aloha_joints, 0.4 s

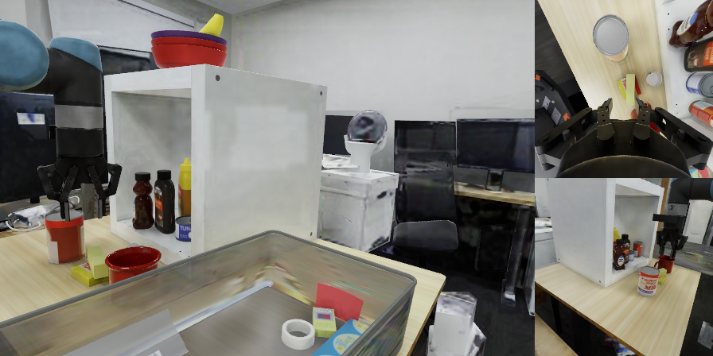R joints -194 -95 122 -116 -90 -84, 432 29 141, -1 1 -100, 94 -34 -1, 45. Camera 140 -600 330, 80 57 -18, 58 -81 4
[-3.389, -1.653, 2.121, -2.027, -1.568, -1.472, 0.53]

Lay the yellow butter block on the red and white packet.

[-3.400, -1.730, 2.101, -1.934, -1.569, -1.481, 0.53]
